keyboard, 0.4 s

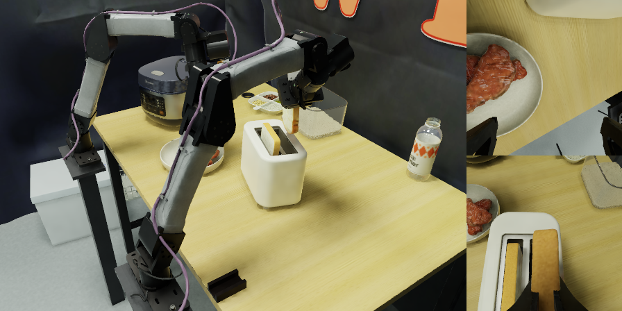R 146 418 908, -14 68 72, 97 -4 23, 7. L -84 499 1024, 16 93 -34, 24 -37 -90, 79. Camera 697, 0 54 84, 100 0 0

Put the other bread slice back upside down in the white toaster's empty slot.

R> d1 x3 L> a13 f14 w15 i9 e13 j1
